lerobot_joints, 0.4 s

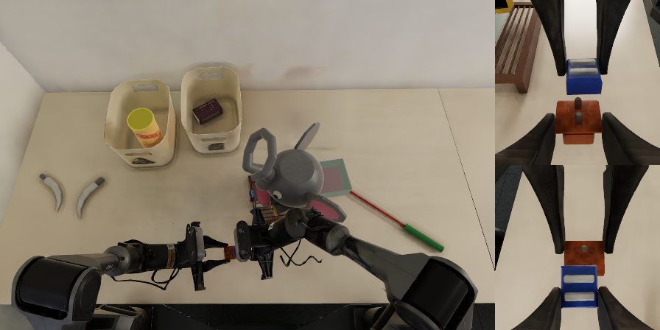R joints 48 94 -50 50 37 -90, 163 25 106, -10 56 -82, 99 15 -2, 25. L joints -14 93 -13 78 -55 -14, 159 80 89, 14 -84 -52, -99 -15 -1, 33. Camera 21 8 915, 42 1 -91, 0 -100 -1
{"right_j1.pos": 48.4, "right_j2.pos": 93.6, "right_j3.pos": -50.2, "right_j4.pos": 49.8, "right_j5.pos": 37.3, "right_j6.pos": -89.8, "right_grip.pos": 26, "left_j1.pos": -13.9, "left_j2.pos": 93.2, "left_j3.pos": -12.7, "left_j4.pos": 78.3, "left_j5.pos": -54.7, "left_j6.pos": -14.0, "left_grip.pos": 35}

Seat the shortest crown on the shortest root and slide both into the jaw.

{"right_j1.pos": 50.9, "right_j2.pos": 95.1, "right_j3.pos": -52.2, "right_j4.pos": 49.8, "right_j5.pos": 35.2, "right_j6.pos": -87.4, "right_grip.pos": 19, "left_j1.pos": -13.9, "left_j2.pos": 93.2, "left_j3.pos": -12.7, "left_j4.pos": 78.3, "left_j5.pos": -54.7, "left_j6.pos": -14.0, "left_grip.pos": 27}
